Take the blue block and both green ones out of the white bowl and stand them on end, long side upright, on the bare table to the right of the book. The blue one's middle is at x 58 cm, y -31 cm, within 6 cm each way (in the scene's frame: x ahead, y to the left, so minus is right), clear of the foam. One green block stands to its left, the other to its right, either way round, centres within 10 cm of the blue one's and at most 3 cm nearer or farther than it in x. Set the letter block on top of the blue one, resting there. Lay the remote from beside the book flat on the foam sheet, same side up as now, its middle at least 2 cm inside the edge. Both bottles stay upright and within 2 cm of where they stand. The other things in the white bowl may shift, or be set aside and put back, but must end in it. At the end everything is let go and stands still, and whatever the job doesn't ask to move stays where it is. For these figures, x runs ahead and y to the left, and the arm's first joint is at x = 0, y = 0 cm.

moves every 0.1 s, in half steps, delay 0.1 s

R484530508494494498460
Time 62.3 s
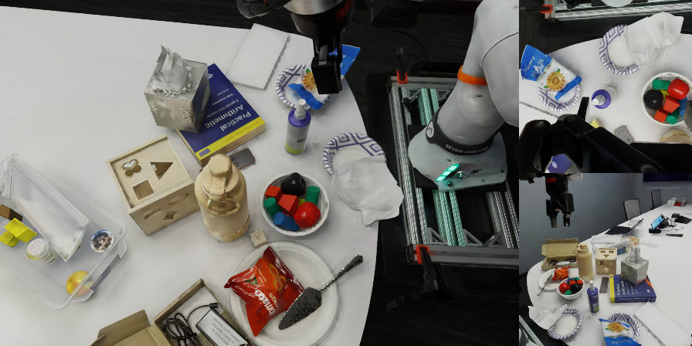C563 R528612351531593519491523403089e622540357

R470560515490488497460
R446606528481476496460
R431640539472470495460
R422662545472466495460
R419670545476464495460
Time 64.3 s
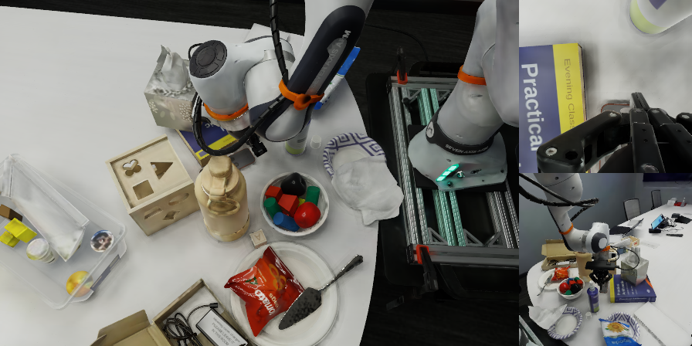C563 R497703369522597511548499412000e560550365

R487494511
R487494511
R489494512
R492496511
R494496508
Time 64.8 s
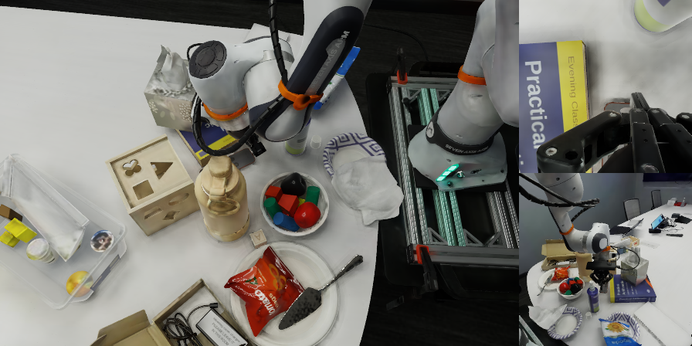C563 R496703370521597512549500413000e560551365

R498498503
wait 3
R506516502
R511534505
R516548509
R522558511
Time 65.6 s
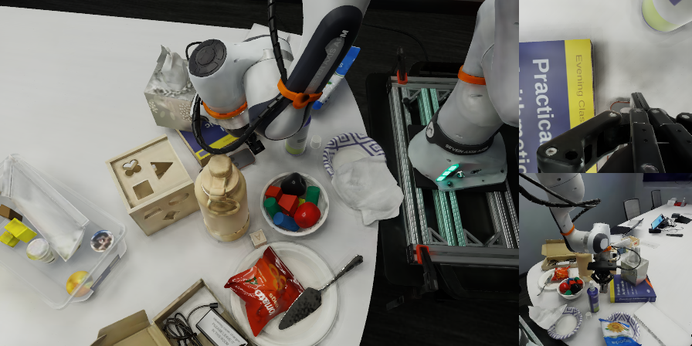C563 R496705372520597512550500413000e559552365

R520554507
R515544503
R510528500
R507516500
R503508490
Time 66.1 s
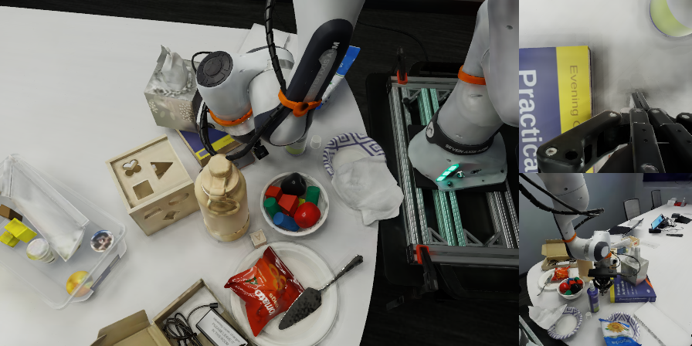C563 R498712372521597512551500414000e555554366

R499504477
R497504466
R496504458
R494504454
R492504455
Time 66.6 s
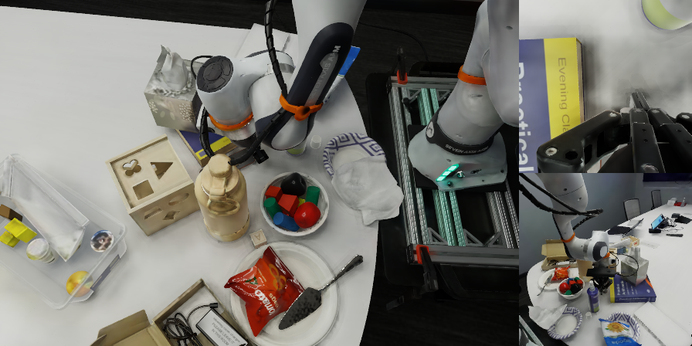C563 R497712369520597512550500414000e554555365

R494504467
R496504478
R498504486
R500504490
R500504490
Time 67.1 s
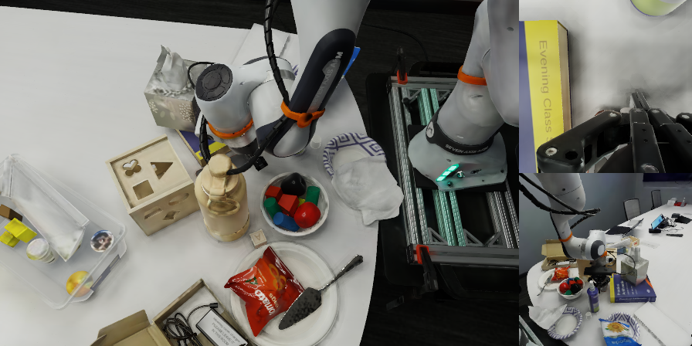C563 R497712366520597512550500414000e554555364

R500504490
R500502493
R501500496
hold
hold
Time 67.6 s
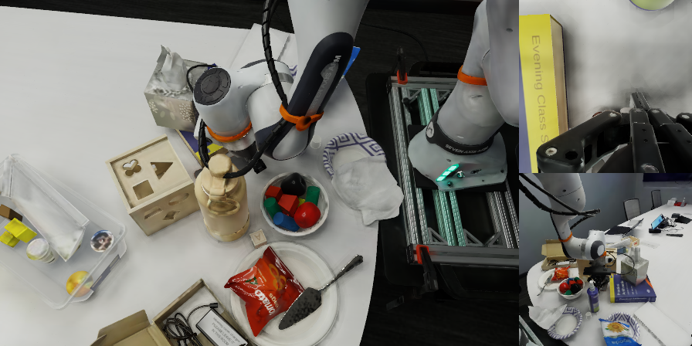C563 R496713364520597512549501413000e553555363

hold
hold
hold
hold
R497480500497504510500
R494462501494508523500
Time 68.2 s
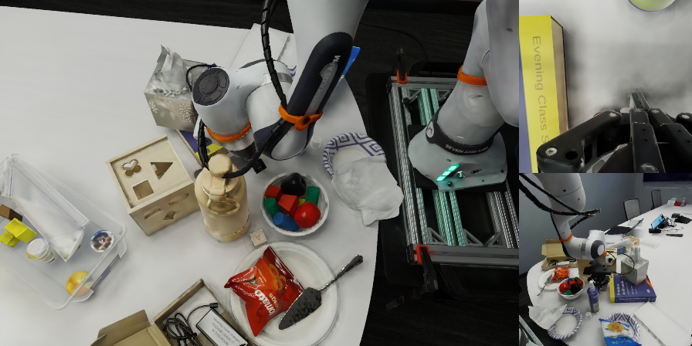C563 R496713365521597512549500413000e554555364

R476452503491510533540
R467446506489510539540
R470450508492510536540
R474460509492508531540
R489472505495506521533
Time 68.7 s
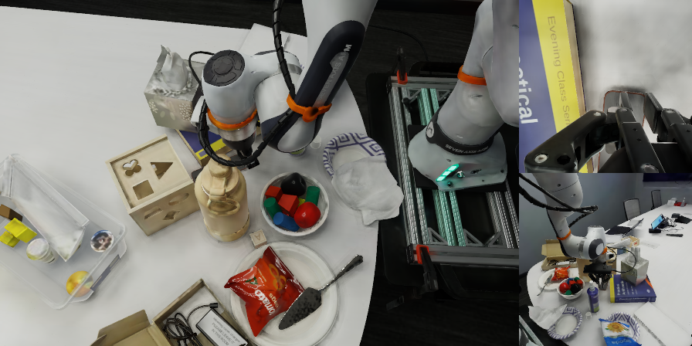C563 R489707364505600507544504410025e558552364

R499482504498504513524
R507486505499502509515
R508488506500500507506
R509488504500500507500
R509488504498500506500
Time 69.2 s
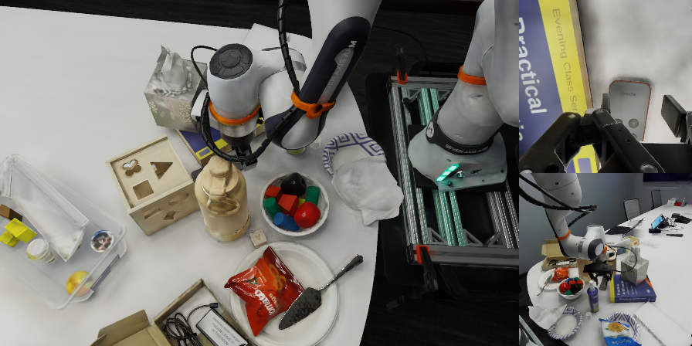C563 R487706364500600506542505409054e559551365

R508488506
R508490506
R504494505
hold
hold
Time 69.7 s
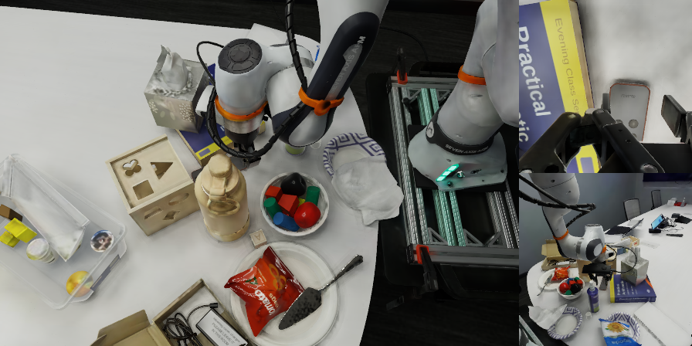C563 R489704365497600506541506409054e562550365

R497504498
R497504498
R497504498
R497504498
R497504498
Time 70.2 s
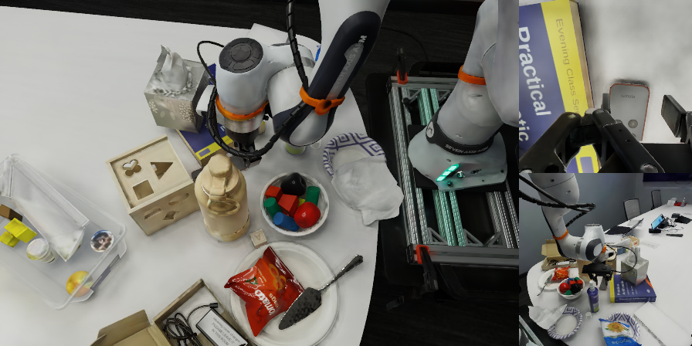C563 R489704365497600506542506409054e562549365

R497504498
R496504499
R497504500
R497504500
R497504500
R497504500
R496504499
R496502499
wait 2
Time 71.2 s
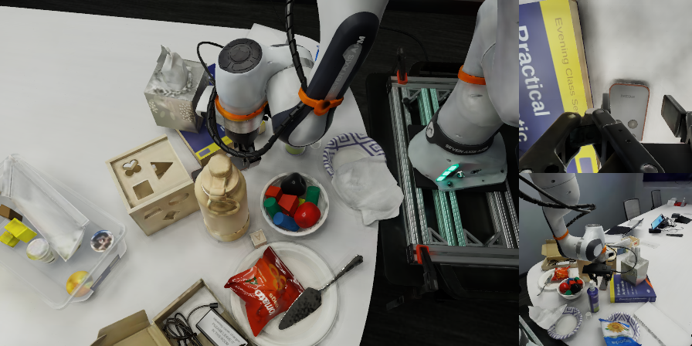C563 R488704365498600505542506409054e561550365

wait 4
R494506498
R485510497500504500500
R488510499
R496510499
R500522500
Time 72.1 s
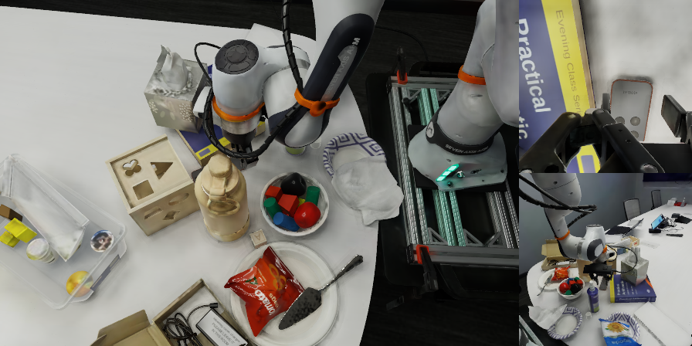C563 R487705365498600505542506409054e560551365

R500534500
R498540503
R497542505
R494536505
R494528505
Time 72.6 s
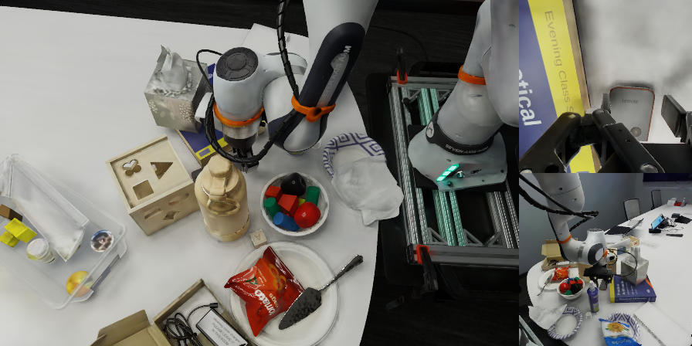C563 R488710365498600504541504409054e556553366

R493516503
R494508501
R496502502
R496500502
hold
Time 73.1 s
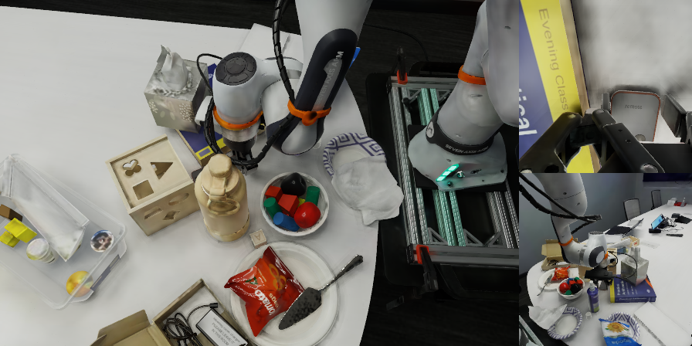C563 R487713365499600504541504409054e554555366

hold
hold
R499502502503500502460
R502502501502500501460
R502502501502500501460
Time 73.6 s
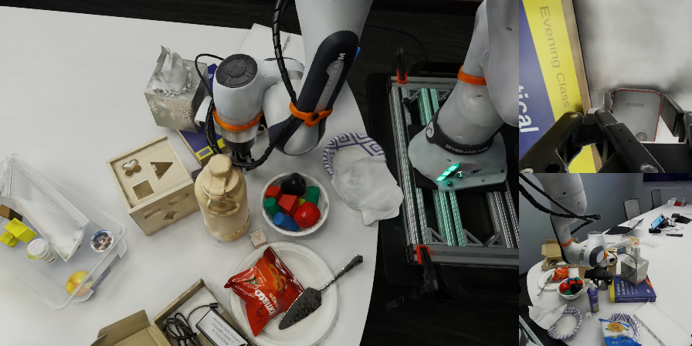C563 R487713365497600505540506409049e554555365

R504500501500500500460
R504500501500500500460
R504500501500500500460
R504500501
R504500501
R504500501
R504500501
R506484495
R511468488
R513452485
R514436480
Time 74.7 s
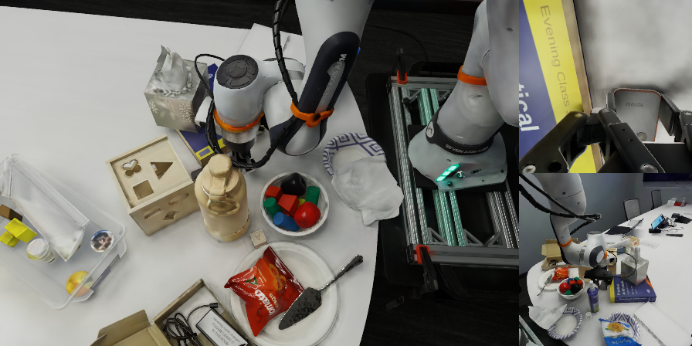C563 R486713365497600506540506409046e554555365

R514412483
R515394486
R516410492
R516434494
R518460498
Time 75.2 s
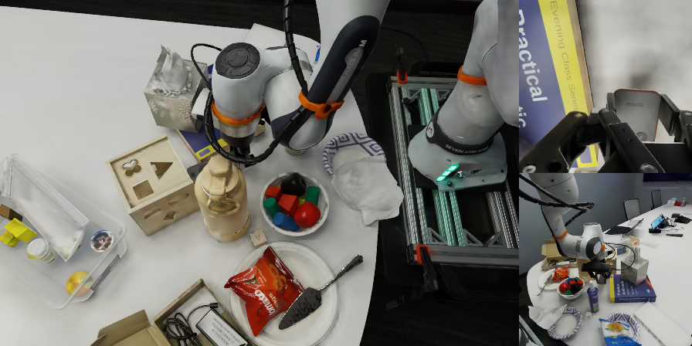C563 R486702362495600507541508409046e562550364

R518476498
R516484499496500495490
R514484498
R508482499
R506484499
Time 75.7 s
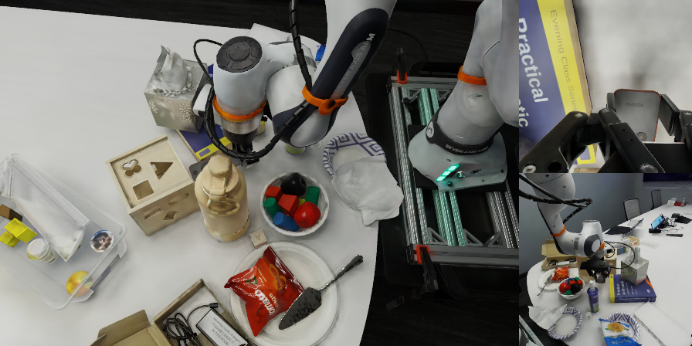C563 R488699362497600506540506409046e565548364

R504490501
R503496500
hold
hold
R497504500
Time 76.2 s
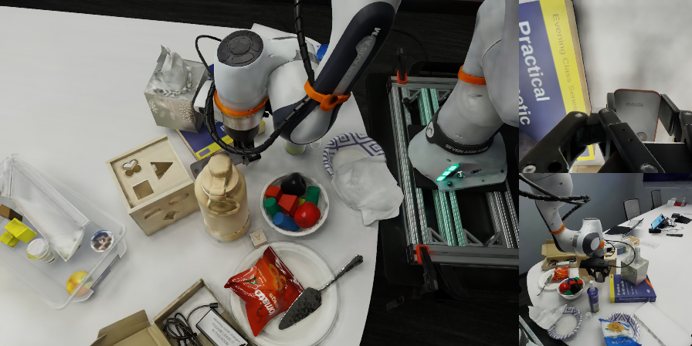C563 R489698362497600505541506409046e567546364

R497504500
R497502500
R497502500
R497502500
R497502500
R497502500
R496502499
R496502499
R496502499
R496502499
R496502499
R496502499
R505496531500494500490
R514490564497490500490
R528478616497482500490
R542468652494476501490
R553460675495470504490
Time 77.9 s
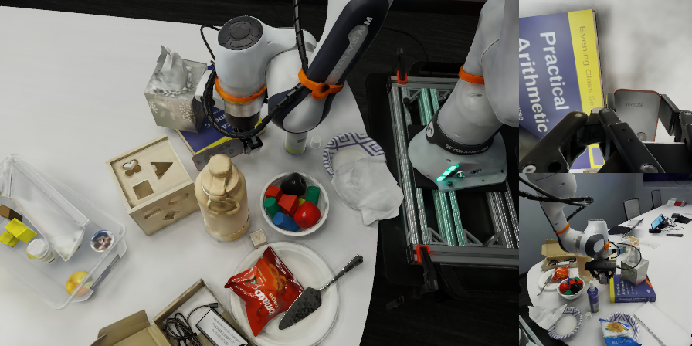C563 R490697375498600503547504412046e569546368

R558456681495466504490
R559460679496468502490
R557464675497472500490
R548476674497478500490
R537482676500482500490
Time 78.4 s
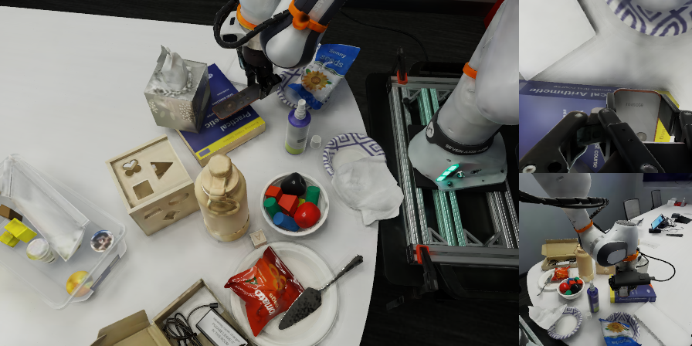C563 R498692408496600500561502421046e574544376

R526494678500484500490
R516506681498484499490
R511520682501474498490
R507528684504466498490
R502542663506458499490
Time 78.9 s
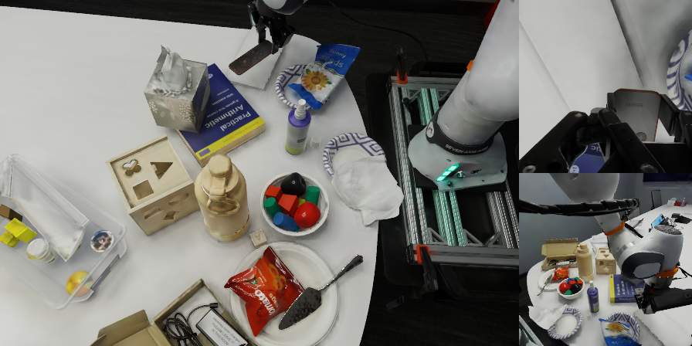C563 R505691445495600501572504431046e573548387

R500552642508454499490
R496574595506466499490
R491590557504478498490
R486586530503488500490
R484574513503494500490
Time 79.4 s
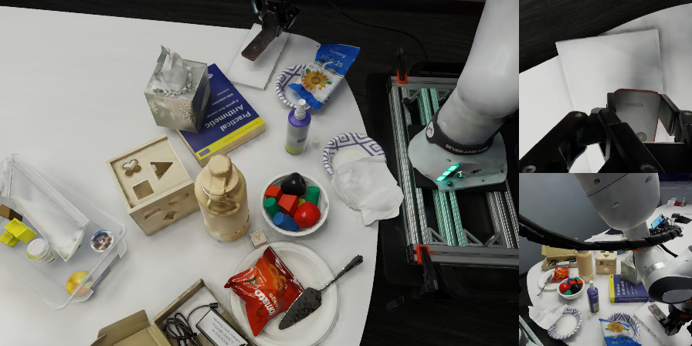C563 R507700462495600502583505445046e568555398

R486554510
R487538511
R490522510
R492512511
R493506510
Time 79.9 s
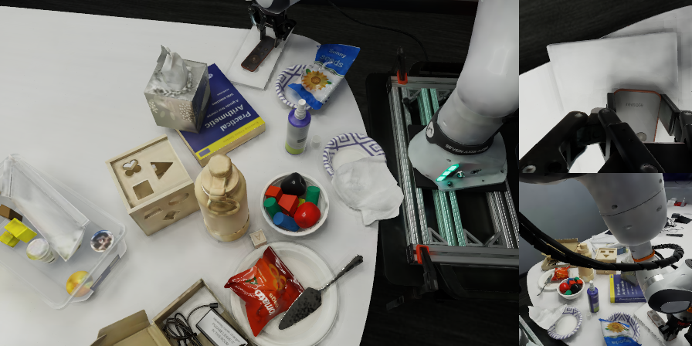C563 R506709463496600501584504446046e563561403

R494502508
R494502508
R495502507
R495502507
R498504503
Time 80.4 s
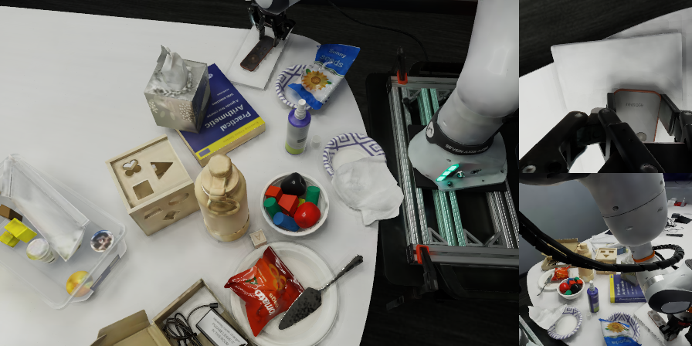C563 R505710463495600502584506446046e563561403

R499502504
hold
hold
hold
hold
